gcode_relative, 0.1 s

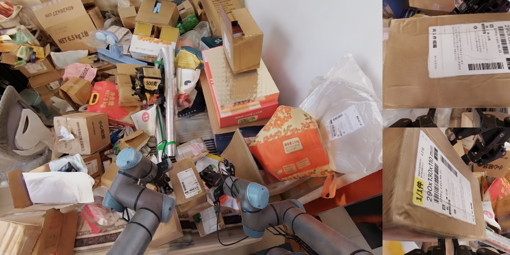R 425 -57 261, 60 48 -63, 68 11 73, 10. L 413 93 258, -9 -33 -94, -98 -11 14, 50. Camera 138 41 1095, 56 -11 -82, -23 -97 -2

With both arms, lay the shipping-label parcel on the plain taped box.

T1 G91 G1 X-6.9 Y14.8 Z3.5 A0.6 B-0.7 C3.1 S10.5
T2 G91 G1 X-15.1 Y12.9 Z4.7 A0.5 B-0.6 C3.2 S49.9
